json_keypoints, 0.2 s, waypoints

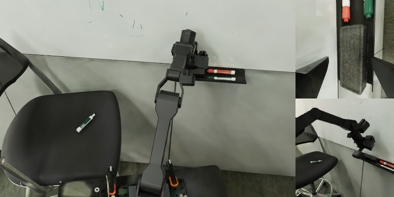R 566 -229 82, 49 -35 -80, -81 16 -57, 66. Camera -471 53 1068, 66 -6 -75, -8 -100 1
{"arm": {"points": [506.9, -187.1, 178.2, 600.4, -235.7, 106.6, 531.1, -221.8, 58.0]}}

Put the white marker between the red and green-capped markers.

{"arm": {"points": [492.1, -172.2, 209.6, 586.3, -217.7, 136.7, 515.7, -205.8, 88.9]}}
